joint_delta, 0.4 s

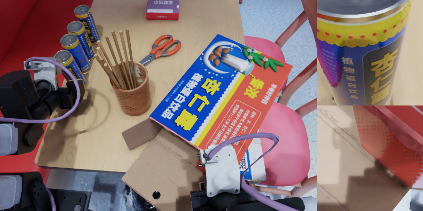R joints 99 83 55 -62 33 88, 53 -71 115, 55 7 -83, 18 -98 3, 0. L joints 5 72 9 37 7 2, 316 321 81, 90 -3 -44, -2 -100 3, 63. Camera -39 6 581, 50 8 -86, 8 -100 -5

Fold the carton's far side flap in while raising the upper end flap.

R700522390579621616500 L506212515148595595459
